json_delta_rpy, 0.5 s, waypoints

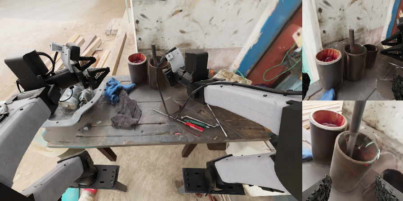R 403 -71 214, 84 41 -35, 51 -82 26, 53. L 308 188 301, 74 -67 -10, -67 -74 2, 94. Camera -67 -17 575, 62 4 -78, 4 -100 -2

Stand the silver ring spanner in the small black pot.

{"right": {"position": {"x": -63.6, "y": -49.4, "z": -35.4}, "rotation": {"roll": -22.0, "pitch": 25.3, "yaw": 3.2}, "grip": 0.42}, "left": {"position": {"x": 0.0, "y": 0.0, "z": 0.1}}}
